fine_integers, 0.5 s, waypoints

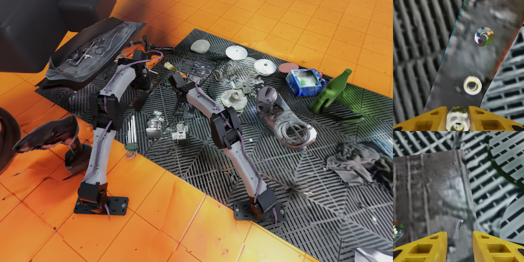R 550 -27 43, 65 -22 -73, -30 -95 2, 21. L 586 239 52, 39 7 -92, 2 -100 -7, 17. Camera -173 -49 848, 54 0 -84, 3 -100 2
54984,-2711,4294,27704,-4168,10959,2087,58571,23920,5216,-30088,-110,-6047,1709

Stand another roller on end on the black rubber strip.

56000,-2924,1886,27929,-5410,11288,2020,57762,24334,3021,-30074,-118,-6004,1102
